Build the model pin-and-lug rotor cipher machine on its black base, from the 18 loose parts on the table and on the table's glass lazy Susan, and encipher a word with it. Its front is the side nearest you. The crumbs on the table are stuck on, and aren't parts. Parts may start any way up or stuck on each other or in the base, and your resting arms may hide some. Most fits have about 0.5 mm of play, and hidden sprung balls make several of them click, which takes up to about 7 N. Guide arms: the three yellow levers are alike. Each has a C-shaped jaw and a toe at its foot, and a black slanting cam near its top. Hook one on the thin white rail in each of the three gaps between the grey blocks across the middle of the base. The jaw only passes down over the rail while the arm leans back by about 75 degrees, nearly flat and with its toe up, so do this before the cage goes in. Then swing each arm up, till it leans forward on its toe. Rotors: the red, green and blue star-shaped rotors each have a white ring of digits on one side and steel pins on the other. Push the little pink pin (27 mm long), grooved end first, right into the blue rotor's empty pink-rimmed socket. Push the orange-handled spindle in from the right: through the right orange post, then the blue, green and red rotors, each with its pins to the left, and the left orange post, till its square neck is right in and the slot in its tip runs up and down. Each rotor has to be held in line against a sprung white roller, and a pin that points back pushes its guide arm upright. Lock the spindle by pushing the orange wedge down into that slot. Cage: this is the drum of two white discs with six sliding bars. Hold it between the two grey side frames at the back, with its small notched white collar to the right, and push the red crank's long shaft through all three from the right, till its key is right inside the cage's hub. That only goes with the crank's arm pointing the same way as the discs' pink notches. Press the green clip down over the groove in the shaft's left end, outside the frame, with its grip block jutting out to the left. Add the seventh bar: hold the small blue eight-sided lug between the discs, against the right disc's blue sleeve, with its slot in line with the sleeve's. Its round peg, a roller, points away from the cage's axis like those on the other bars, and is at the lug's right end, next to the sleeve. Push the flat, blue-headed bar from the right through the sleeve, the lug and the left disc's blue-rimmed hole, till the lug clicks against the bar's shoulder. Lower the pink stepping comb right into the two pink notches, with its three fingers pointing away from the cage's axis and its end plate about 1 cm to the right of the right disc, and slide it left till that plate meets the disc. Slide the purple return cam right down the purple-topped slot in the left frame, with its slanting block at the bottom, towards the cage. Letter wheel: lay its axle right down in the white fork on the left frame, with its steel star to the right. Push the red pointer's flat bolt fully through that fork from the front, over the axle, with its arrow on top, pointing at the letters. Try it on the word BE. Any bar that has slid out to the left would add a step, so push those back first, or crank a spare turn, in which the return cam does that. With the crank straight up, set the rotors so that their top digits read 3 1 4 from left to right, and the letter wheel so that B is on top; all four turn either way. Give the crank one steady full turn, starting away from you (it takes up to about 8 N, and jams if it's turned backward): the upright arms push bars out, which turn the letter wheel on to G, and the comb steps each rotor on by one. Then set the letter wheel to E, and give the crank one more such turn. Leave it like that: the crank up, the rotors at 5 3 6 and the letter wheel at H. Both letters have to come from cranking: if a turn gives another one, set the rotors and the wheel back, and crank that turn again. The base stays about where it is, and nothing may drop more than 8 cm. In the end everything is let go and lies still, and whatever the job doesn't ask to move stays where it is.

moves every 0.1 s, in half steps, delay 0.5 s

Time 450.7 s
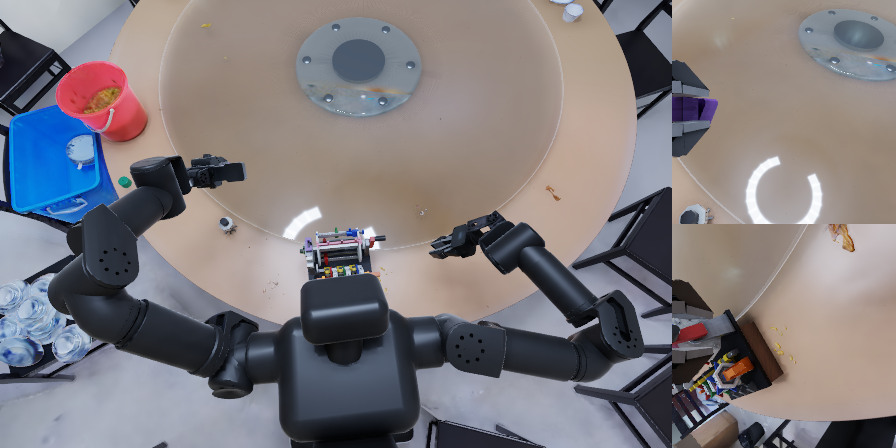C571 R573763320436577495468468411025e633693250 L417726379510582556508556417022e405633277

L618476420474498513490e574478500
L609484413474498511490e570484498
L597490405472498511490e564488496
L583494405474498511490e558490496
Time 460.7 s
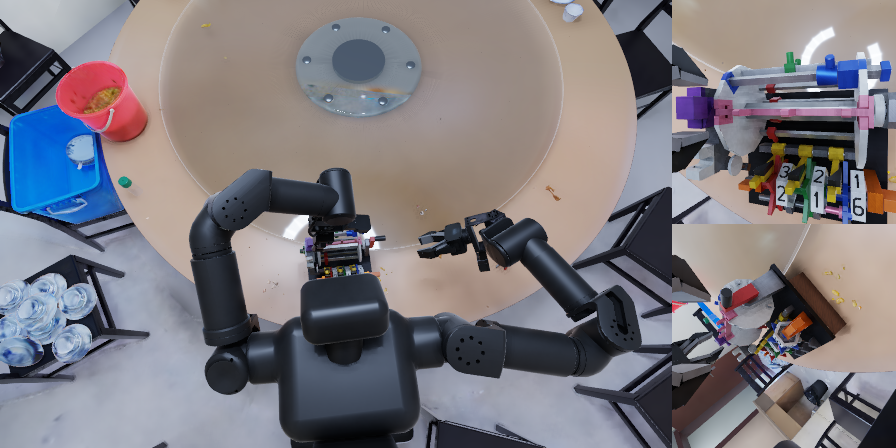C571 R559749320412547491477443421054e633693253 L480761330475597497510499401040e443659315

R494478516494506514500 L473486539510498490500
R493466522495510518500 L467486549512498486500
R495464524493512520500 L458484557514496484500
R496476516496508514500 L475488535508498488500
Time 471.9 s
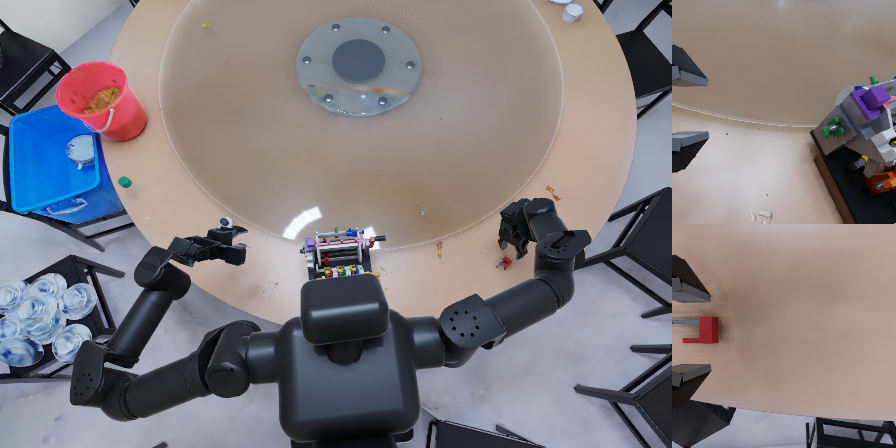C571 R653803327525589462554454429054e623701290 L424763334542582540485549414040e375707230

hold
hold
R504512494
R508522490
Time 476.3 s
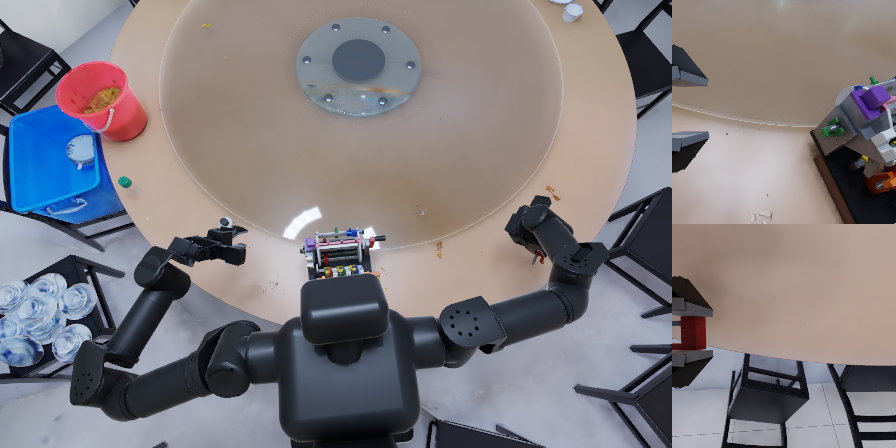C571 R675793326564573476559434453030e628697281 L424763334542582540485549414040e375707230

R501474550504466486490
R494474552506466488490
R488474554506466488490
R478478555506466488490
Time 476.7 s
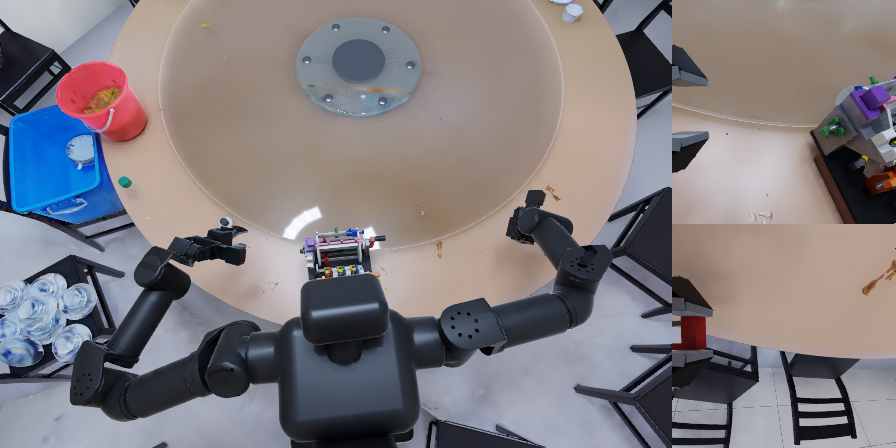C571 R680786335577563496558426467030e629695279 L424763334542582540485549414040e375707230

R470478557508464490490
R466480555508464492490
R464478553508464490490
R455482549506464492490
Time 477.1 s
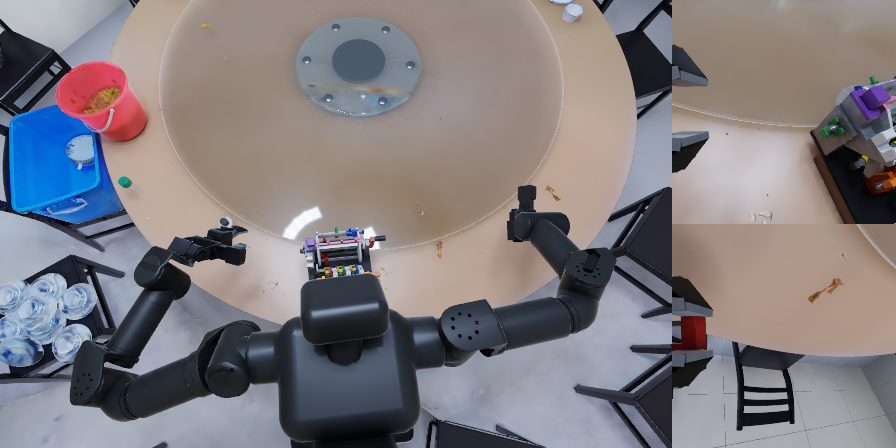C571 R681780346582553519557420478030e630694276 L424763334542582540485549414040e375707230

R447484544506466494490
R465490527504480496490
R463492525504480498490
R449486538506470494490
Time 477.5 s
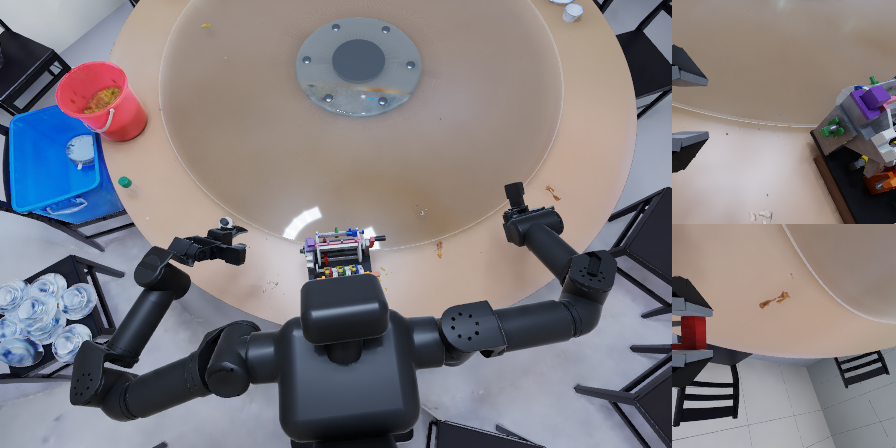C571 R675775359578544544554417488030e631693274 L424763334542582540485549414041e375707230

R459492525504478496490
R457496519504478498490
R445492526506472496490
R453496517502478498490
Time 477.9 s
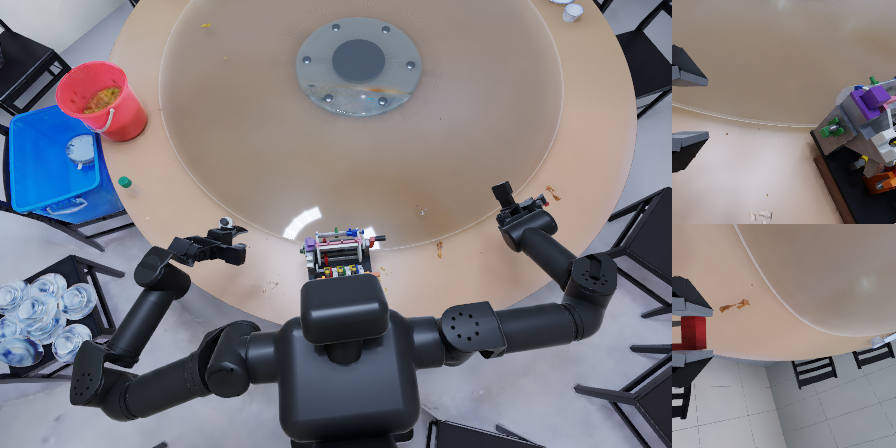C571 R667771367569538561551414496030e631692272 L424763334542582540485549414041e375707230

R448496516502478498490
R439490520506472498490
R446494514504476498490
R448496508504478498490
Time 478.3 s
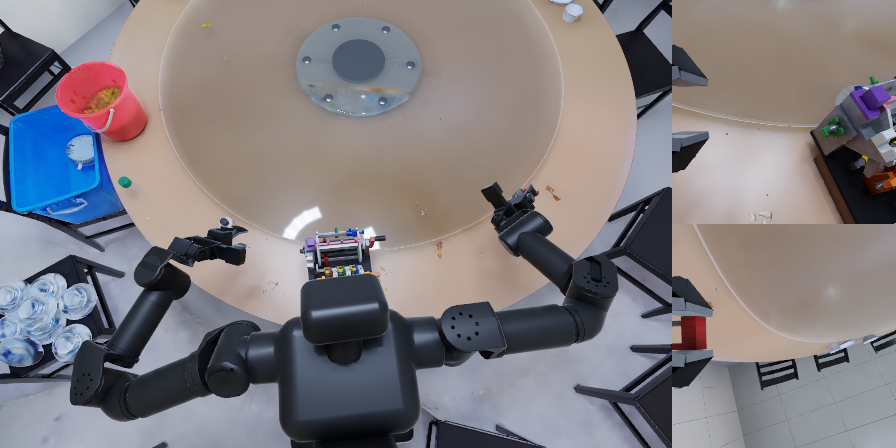C571 R657768374558533575548412501030e632692270 L424763334542582540485549414041e375707230

R434494512504474498490
R440498508504476498490
R440496504504476498490
R434496500504474498490
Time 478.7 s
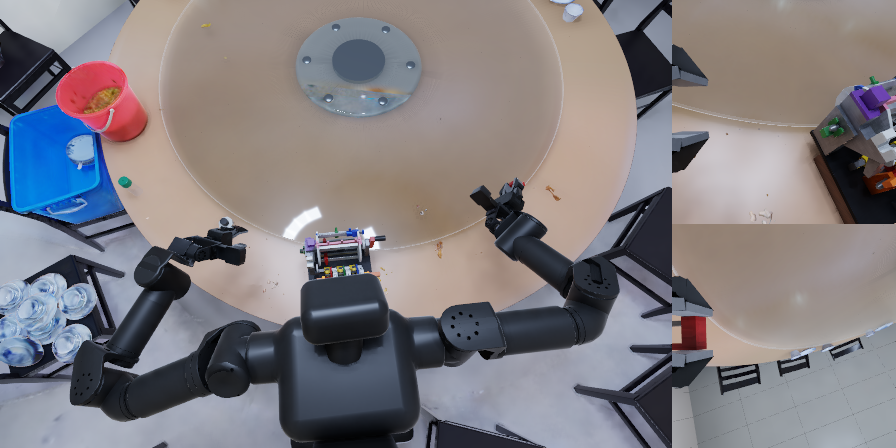C571 R645765378544528585546411506030e632692269 L424763334542582540485549414041e375707230

R438496500504476500490
R438498498502476500490
R432496496504474498490
R434496494504476498490
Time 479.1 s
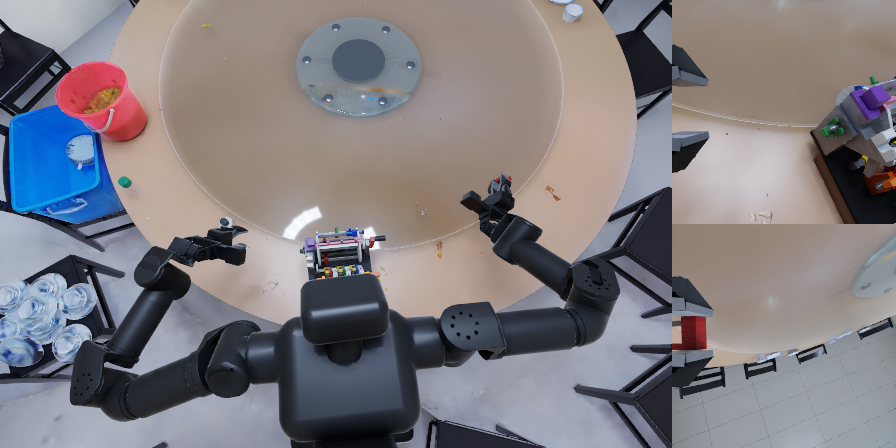C571 R633763381528524593542410510030e632692268 L424763334542582540485549414041e375707230

R436498488504476500490
R429496484504474500490
R433498484504476498490
R433498482504476500490
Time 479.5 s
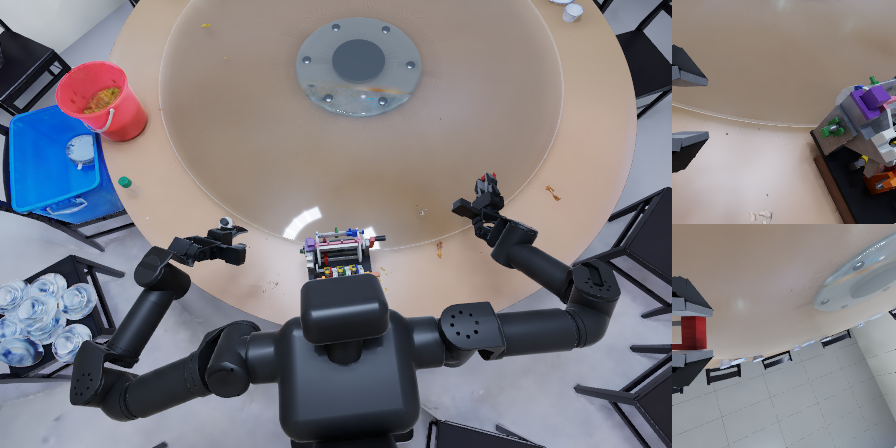C571 R620761381510520597539409514030e632692267 L424763334542582540485549414041e375707230

R431498480504476500490
R431498480504476498490
R431498474504474500490
R433498468504474500490
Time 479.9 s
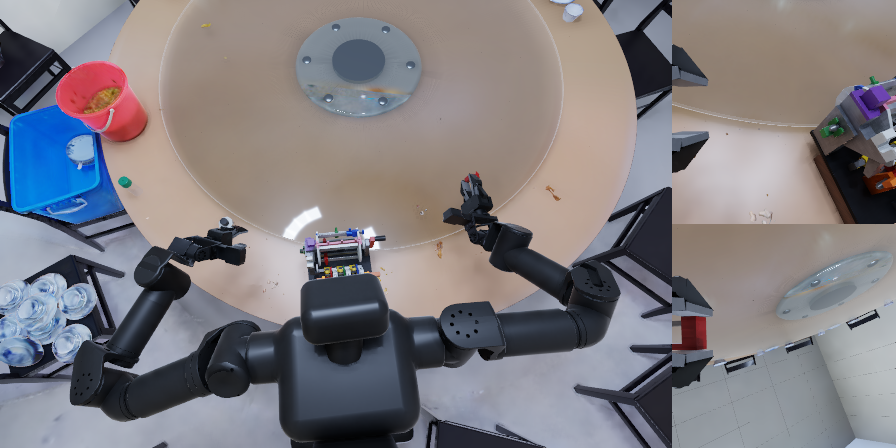C571 R606759380492516598534408517030e632692267 L424763334542582540485549414041e375707230

R435500466504476498490
R435500466504476498490
R435498464504474500490
R435498462504474500490
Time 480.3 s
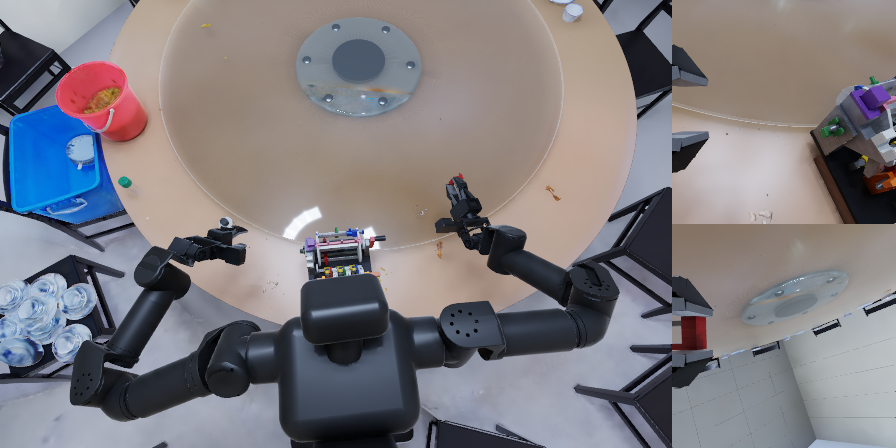C571 R592757376475511596530407519030e632692267 L424763334542582540485549414041e375707230

R439500460504476500490
R439500456504476500490
R439500454504476498490
R463500471502486500490
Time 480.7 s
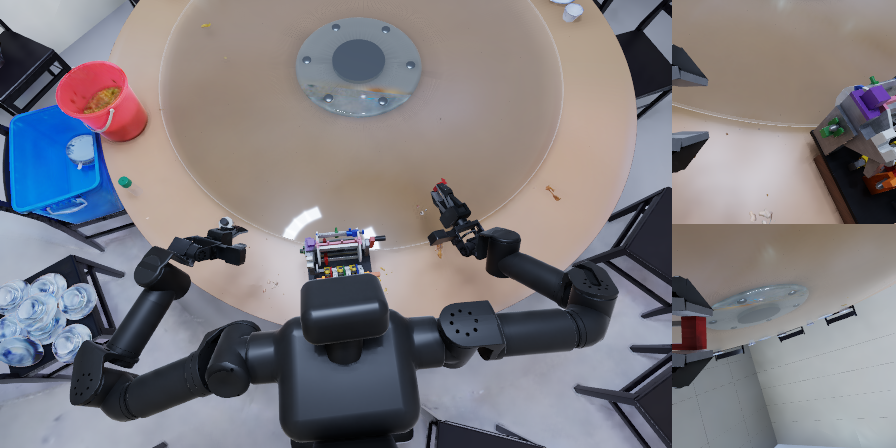C571 R578756369457508590525405520030e632693267 L424763334542582540485549414041e375707230

R465500469502484500490
R453500455504478498490
R444502448506476500490
R465502467502486500490
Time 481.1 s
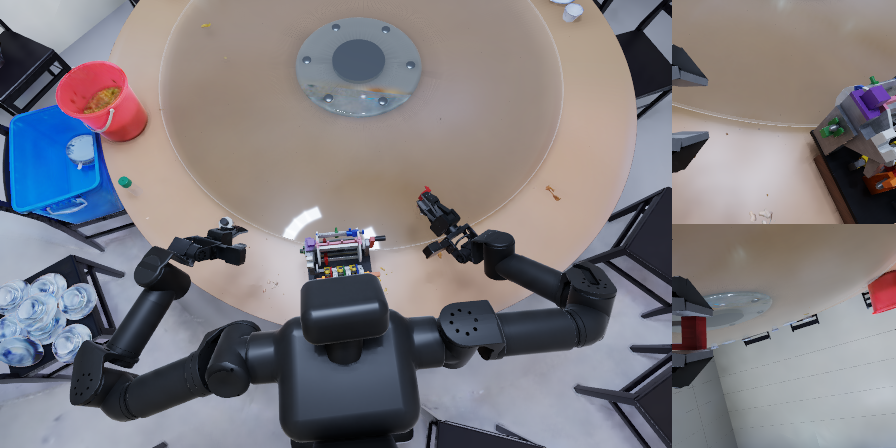C571 R565755361442505581520404521030e632693267 L424763334542582540485549414041e375707230

R469504467502486500490
R459500453506478500490
R448502444504474498490
R469502465502486498490
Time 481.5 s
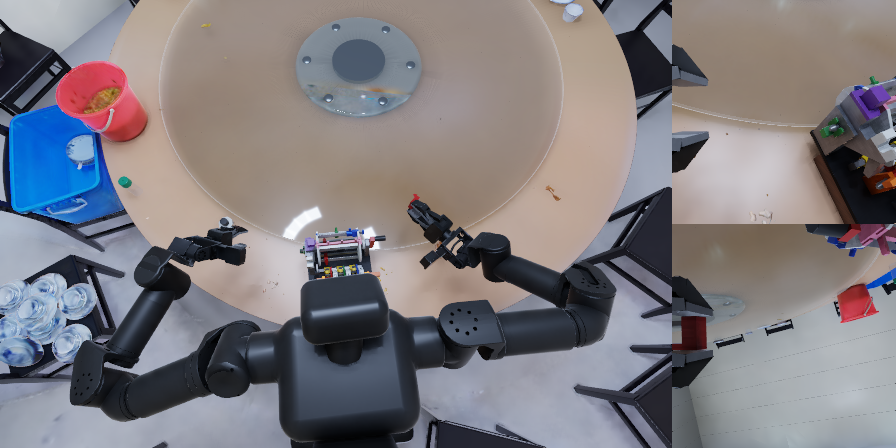C571 R557755353431503572517403520030e632693267 L424763334542582540485549414041e375707230

R471504463502486500490
R462504447506478500490
R454504437506476500490
R473504463502486498490
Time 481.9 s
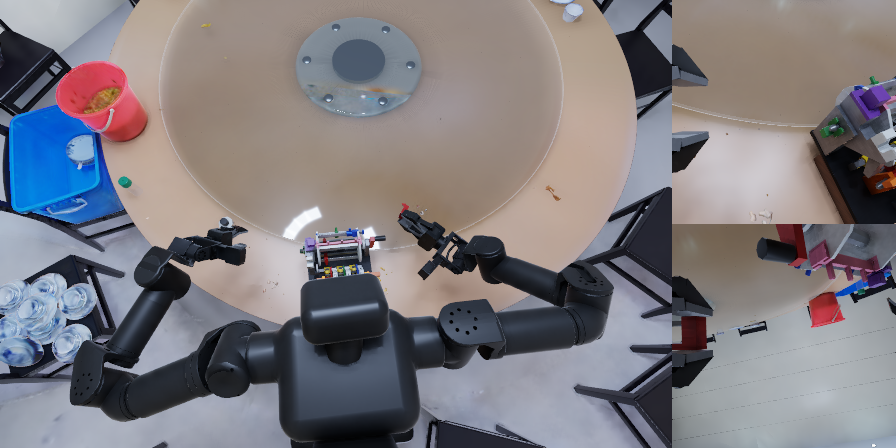C571 R548755345422501562513403518030e632694268 L424763334542582540485549414041e375707230

R475504459502486498490
R468504445506478498490
R464504435506476500490
R477504461504486500490
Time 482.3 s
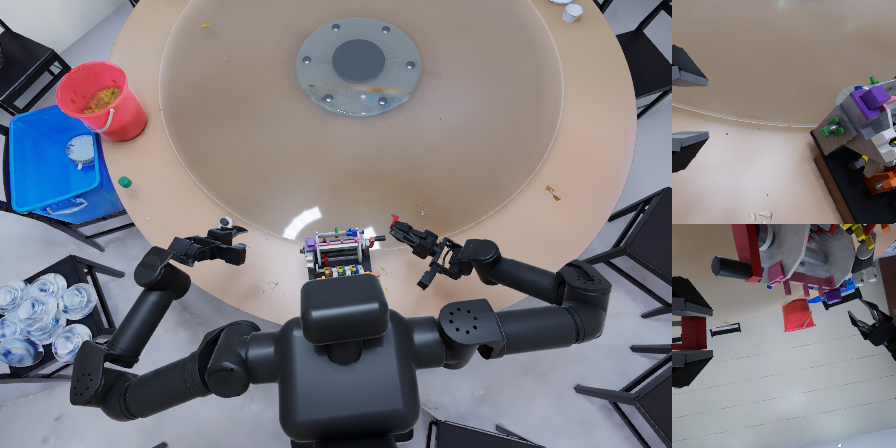C571 R541755335414500551510402516030e632694268 L424763334542582540485549414041e375707230

R479506457504486500490
R472508441508478498490
R466508431506476498490
R479504461502486500490
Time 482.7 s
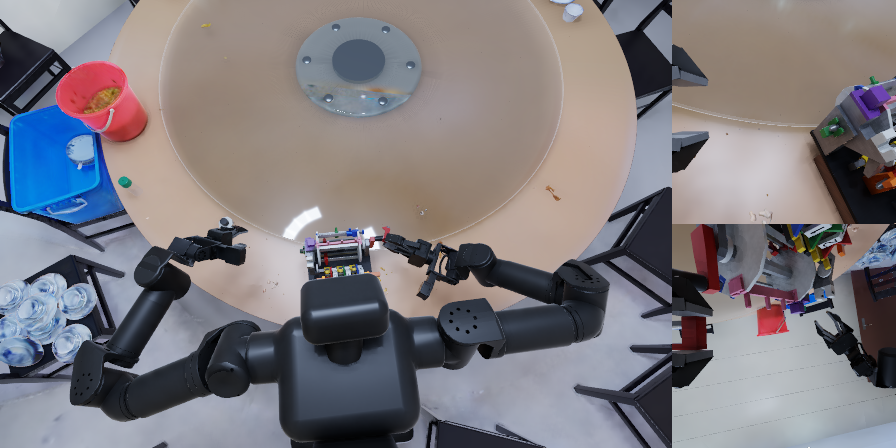C571 R535755326408499539506401513030e632695269 L424763334542582540485549414041e375707230

R481508459504486498490
R474512441508480498490
R470512431508478498490
R481508459504486498490
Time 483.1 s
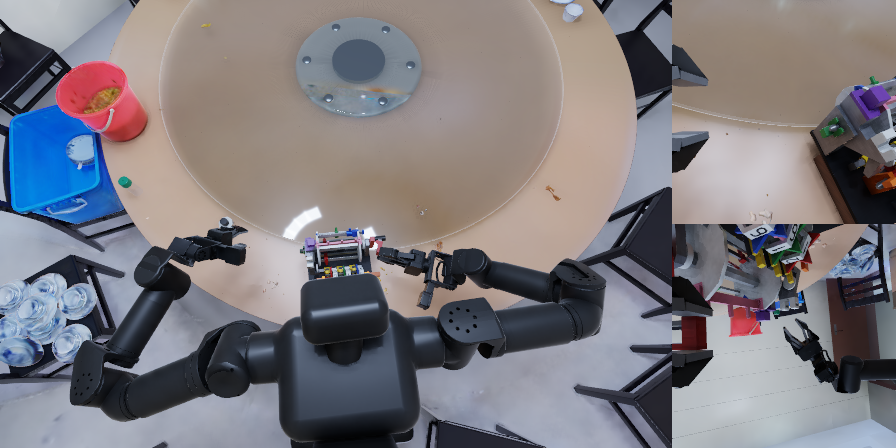C571 R530757315403499526503400508030e631696270 L424763334542582540485549414041e375707230

R467508475500492500490
R445512474502492500490
R435514466502490500490
R433512476
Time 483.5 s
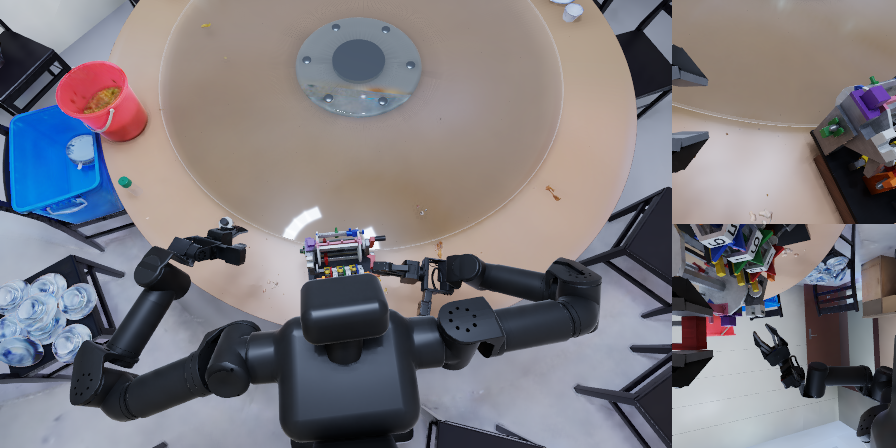C571 R525758305401500513501400504030e631697272 L424763334542582540485549414041e375707230

R431512484
R430510486e473546533
R452506489e482534517
R452504493
